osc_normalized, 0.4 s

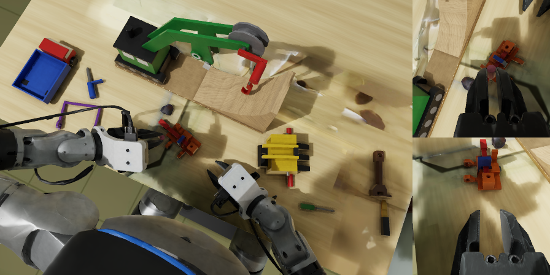R 186 12 36, 30 83 -47, 94 -33 2, 22. L 186 138 96, 55 -59 -59, -83 -40 -38, 9. Camera 107 -5 712, 19 9 -98, 43 -90 0

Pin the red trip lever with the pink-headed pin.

[0.001, 0.000, -0.003, 0.000, 0.000, 0.000, 0.49, 0.045, -0.109, -0.053, -0.308, 0.079, 0.303, 1.00]
